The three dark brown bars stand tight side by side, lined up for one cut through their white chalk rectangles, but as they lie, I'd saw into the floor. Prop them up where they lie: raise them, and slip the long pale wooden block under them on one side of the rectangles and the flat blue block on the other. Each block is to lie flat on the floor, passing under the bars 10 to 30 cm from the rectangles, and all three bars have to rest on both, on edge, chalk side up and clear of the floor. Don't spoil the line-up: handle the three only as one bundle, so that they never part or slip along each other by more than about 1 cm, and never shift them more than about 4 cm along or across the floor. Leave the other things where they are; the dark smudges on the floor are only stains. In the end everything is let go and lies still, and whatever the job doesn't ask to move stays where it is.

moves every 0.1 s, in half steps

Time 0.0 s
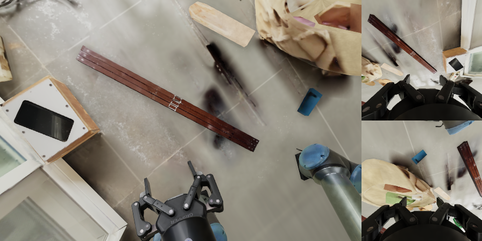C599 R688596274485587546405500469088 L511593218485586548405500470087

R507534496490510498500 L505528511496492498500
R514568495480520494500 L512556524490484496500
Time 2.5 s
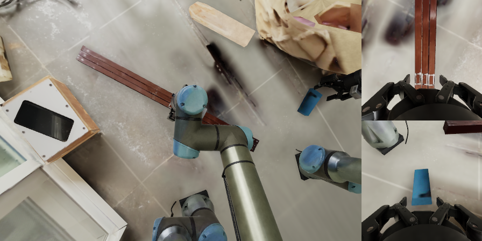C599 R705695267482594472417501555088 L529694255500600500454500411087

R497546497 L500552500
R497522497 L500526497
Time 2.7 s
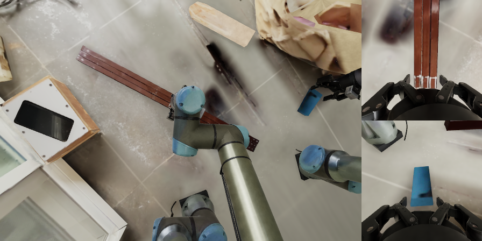C599 R705698267482594472417501555088 L529698255500600500454500411087

R499510499 L499512499
L500502500
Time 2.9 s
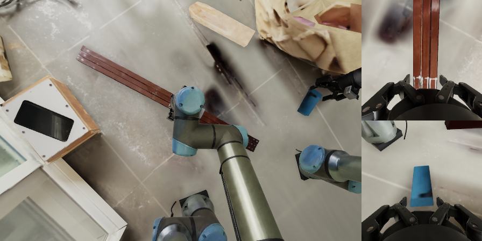C599 R705699267482594472417501555088 L529699255500600500454500411087

hold
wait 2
R499500499500498500460 L501500501500502500460
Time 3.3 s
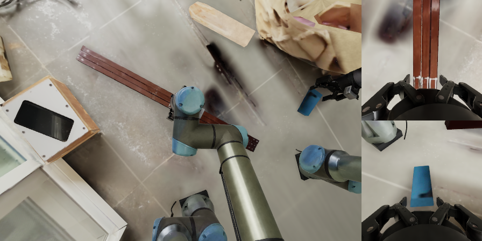C599 R705699267482594472417501555087 L529699255500600500454500411087

R499500499500498500460 L500498500500502500460
R499500499500500500460 L500498500500502500460
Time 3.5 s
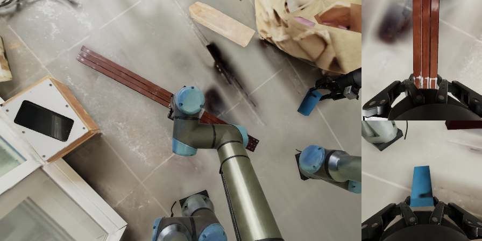C599 R705699267482594471416501555069 L529699255500600500453500412068

R499500499500500500460 L500498500500500500460
R499498499500500500460 L500498500500500500460
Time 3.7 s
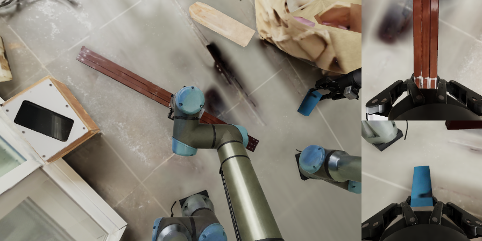C599 R705699266482594471416501555064 L529699255500600500453500412060

R500498500500500500460 L500498500500500500460
R486470500500500500460 L500498500500500500460
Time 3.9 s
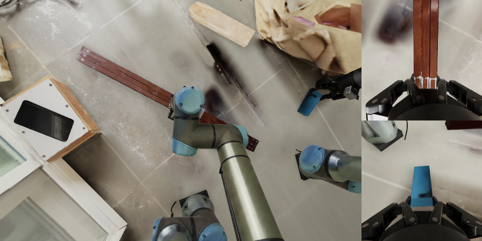C599 R704698266482594471416501555064 L529699255500600500453500412060

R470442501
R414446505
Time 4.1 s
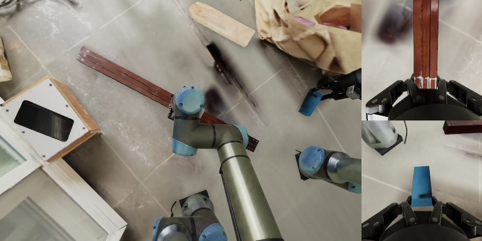C599 R701693266482594471416501555059 L529699255500600499453499412060

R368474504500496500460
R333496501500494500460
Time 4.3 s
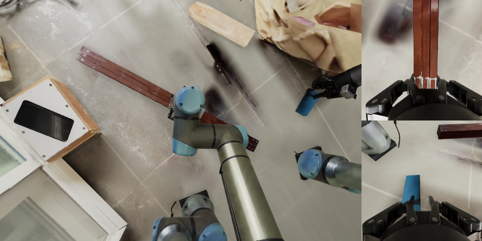C599 R692691267482594471416501554046 L529699255500600500453499412060

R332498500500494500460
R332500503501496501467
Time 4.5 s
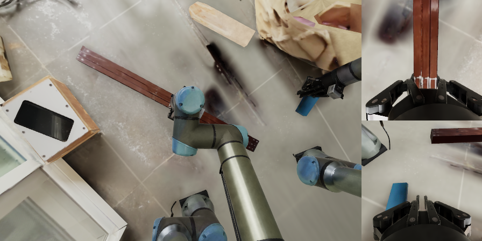C599 R676691266483594471415501552016 L529699255500600500453500412060

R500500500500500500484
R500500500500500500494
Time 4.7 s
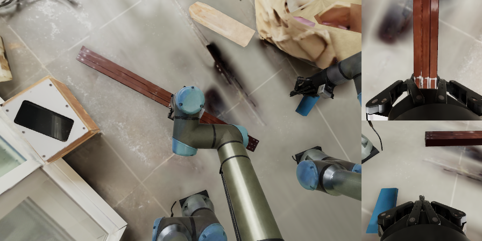C599 R670691267483594471414501552000 L529699255500600500453500412060

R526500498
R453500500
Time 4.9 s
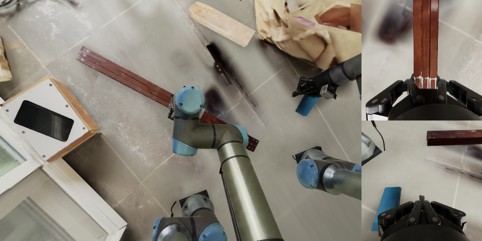C599 R669691266483594470414501551000 L529699255500600500453500412060

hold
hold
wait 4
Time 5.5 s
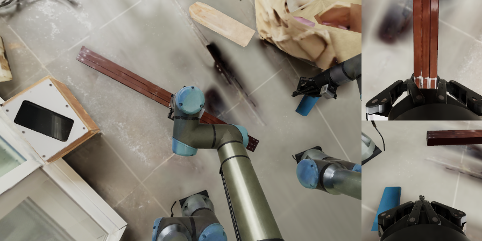C599 R669691266483594471414501552000 L529699255500600500453500412060

hold
R503466500500500500540
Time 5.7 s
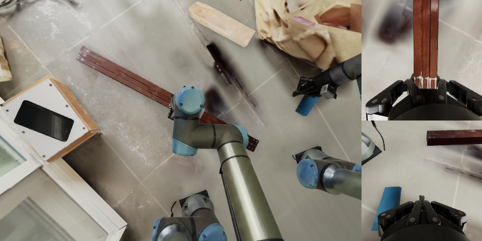C599 R669691266483594470414501552001 L529699255500600500453500412060

R506432500500500500540
R561422503500502500540
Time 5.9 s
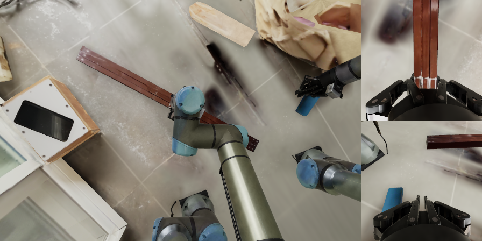C599 R669686266483594470414501552015 L529699255500600500453500412060

R613444503500504500540
R656474501501504501540
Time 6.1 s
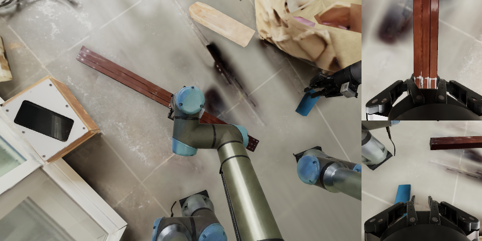C599 R682680267482594470415501553048 L529699255500600500453500412060

R657488500501504501540
R615518499501502501533
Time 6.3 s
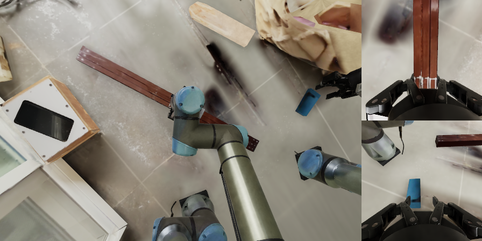C599 R695679267481594471416500554075 L529699255500600500453500412060

R571540499500502500520
R523536501500500500506
